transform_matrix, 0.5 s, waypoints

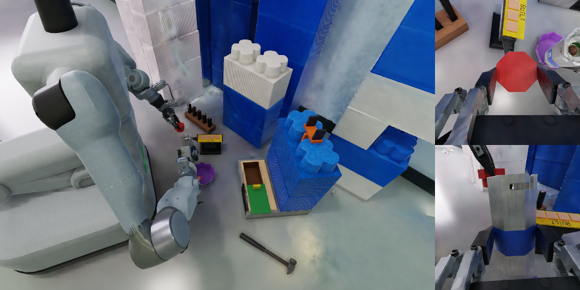R 252 33 160, 24 91 -33, 97 -22 11, 52. L 241 155 201, 43 -31 -85, -22 -95 24, 51. Camera 160 -642 1022, 21 58 -79, 94 -35 0
right matrix: -0.029 0.970 0.243 0.252 0.344 -0.219 0.913 0.033 0.939 0.111 -0.327 0.160; gripper: 0.052
left matrix: 0.875 -0.218 0.433 0.241 -0.080 -0.946 -0.314 0.155 0.478 0.240 -0.845 0.201; gripper: 0.051

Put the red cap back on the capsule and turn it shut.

right matrix: -0.030 0.970 0.243 0.253 0.344 -0.218 0.913 0.033 0.938 0.111 -0.327 0.161; gripper: 0.012
left matrix: 0.870 -0.238 0.432 0.217 -0.046 -0.911 -0.410 0.096 0.491 0.337 -0.803 0.249; gripper: 0.008
